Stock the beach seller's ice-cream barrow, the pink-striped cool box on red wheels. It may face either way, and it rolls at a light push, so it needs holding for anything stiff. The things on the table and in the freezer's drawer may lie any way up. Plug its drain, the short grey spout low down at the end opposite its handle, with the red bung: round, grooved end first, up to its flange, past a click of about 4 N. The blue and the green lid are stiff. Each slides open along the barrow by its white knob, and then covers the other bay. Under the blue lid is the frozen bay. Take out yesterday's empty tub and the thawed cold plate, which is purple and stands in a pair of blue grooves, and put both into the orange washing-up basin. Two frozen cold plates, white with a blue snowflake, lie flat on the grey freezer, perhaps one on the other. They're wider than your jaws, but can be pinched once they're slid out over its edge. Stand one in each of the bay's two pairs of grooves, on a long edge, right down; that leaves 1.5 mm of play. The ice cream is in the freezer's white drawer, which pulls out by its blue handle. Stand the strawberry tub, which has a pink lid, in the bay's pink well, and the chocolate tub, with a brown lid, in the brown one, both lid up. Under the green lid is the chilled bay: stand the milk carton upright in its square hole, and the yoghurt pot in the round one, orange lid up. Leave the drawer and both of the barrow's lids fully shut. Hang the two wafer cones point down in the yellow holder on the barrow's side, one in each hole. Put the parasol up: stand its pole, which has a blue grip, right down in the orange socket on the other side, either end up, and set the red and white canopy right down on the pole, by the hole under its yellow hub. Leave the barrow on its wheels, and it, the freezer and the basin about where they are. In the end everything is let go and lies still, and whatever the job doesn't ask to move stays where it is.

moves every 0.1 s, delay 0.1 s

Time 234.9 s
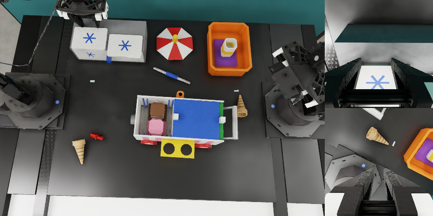C575 R576640303483599500453492588017 L437672369500600500600500495047

L503497489
L503497489
L503497489
L503496492
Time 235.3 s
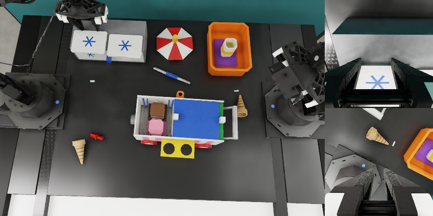C575 R576640303483599500453492588017 L437672366500600500600500495047

L502498495
L502499497
L502500497
L502499498
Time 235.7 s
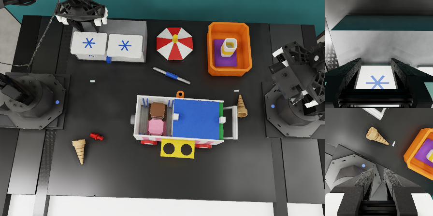C575 R576640303483599500453492588017 L437672366500600500600500495047

L503499498
L502499497
L502499497
L502499498
L502499498
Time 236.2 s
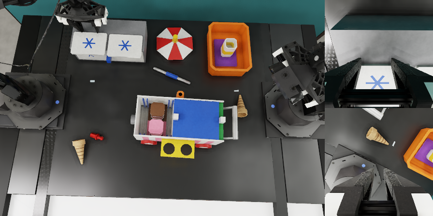C575 R576640303483599500453492588017 L437672365500600500600500495047

L502499499
hold
hold
hold
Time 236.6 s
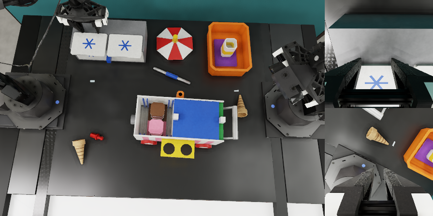C575 R576640303483599500453492588017 L438672365500600500600500495047

L500493506
L500486511
L501477513502502502500
L500472512505504504500
L499472508510508508478
